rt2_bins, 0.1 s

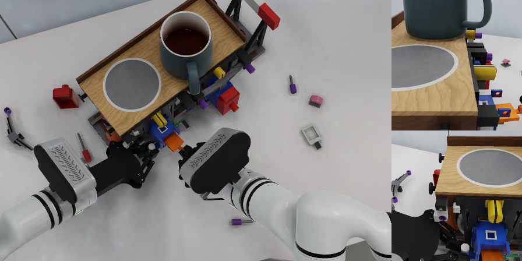R 379 -38 90, 62 33 -72, 47 -88 0, 5. L 410 20 59, 34 -81 -47, -92 -39 0, 11. Camera 166 10 922, 28 -9 -96, -29 -96 0

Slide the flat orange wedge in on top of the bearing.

0 129 129 128 128 128 126 255 128 128 128 128 128 128 255
